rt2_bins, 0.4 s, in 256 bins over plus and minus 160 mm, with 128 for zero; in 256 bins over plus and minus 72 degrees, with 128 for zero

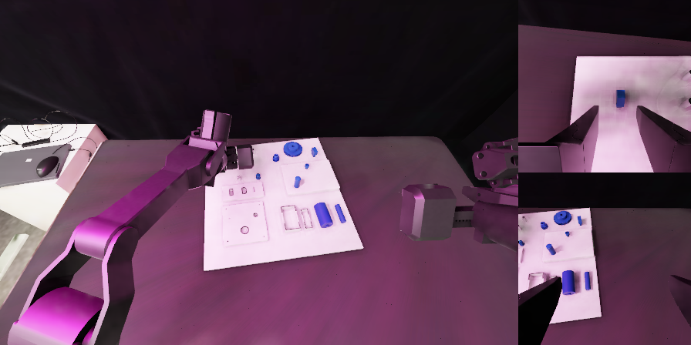R 350 -251 265, 75 0 -66, 0 -100 0, 86. L 596 127 74, 69 8 -72, 11 -99 -1, 30. Camera 185 7 548, 60 1 -80, -1 -100 -3

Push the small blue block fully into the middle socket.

0 128 128 128 128 128 128 0 131 124 121 128 128 128 162
